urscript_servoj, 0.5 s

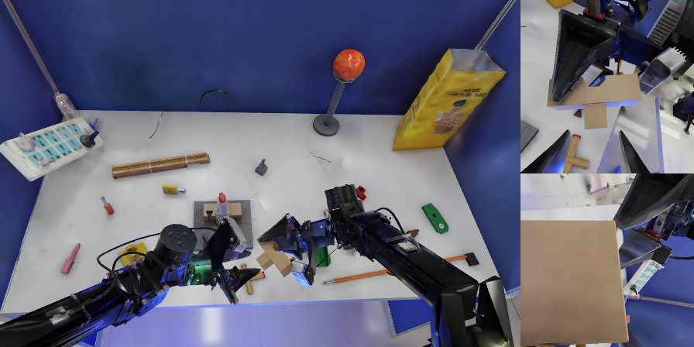R joints 14 89 51 -26 -63 -146, 279 -83 138, -1 91 -41, 14 41 90, 30. L joints -47 80 42 11 26 -5, 230 -42 161, 22 -88 -43, -87 -37 31, 39. Camera -2 9 853, 54 -10 -84, -6 -99 8
servoj([0.2391, 1.5549, 0.8906, -0.4532, -1.0972, -2.5425]) # right
rq_move(169) # right
servoj([-0.8183, 1.3942, 0.7271, 0.1962, 0.4492, -0.0807]) # left
rq_move(141) # left

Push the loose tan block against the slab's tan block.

rq_move(199) # right
servoj([-0.8721, 1.4972, 0.7550, 0.2961, 0.3737, -0.1212]) # left
rq_move(142) # left
